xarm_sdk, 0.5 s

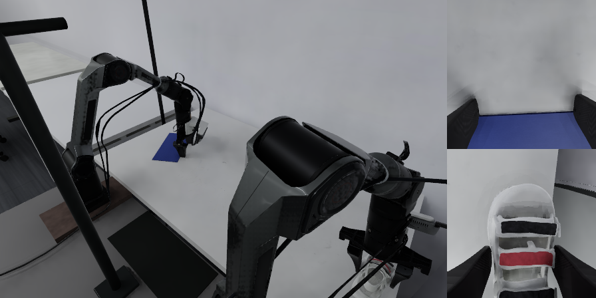R 260 -436 84, -1 -19 -98, 2 -98 19, 54. L 366 268 14, -1 2 -100, -85 -53 0, 88. Camera -138 -383 569, 61 54 -57, 66 -75 0
right.set_servo_cartesian([259.9, -436.4, 83.6, 168.8, 0.6, 1.1])
right.set_gripper_position(519)
left.set_servo_cartesian([365.7, 268.1, 13.7, 179.9, 1.1, -57.7])
left.set_gripper_position(850)

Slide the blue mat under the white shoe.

right.set_servo_cartesian([260.0, -436.5, 83.8, 168.8, 0.6, 1.1])
right.set_gripper_position(132)
left.set_servo_cartesian([363.5, 267.1, 11.6, 178.5, 1.6, -57.2])
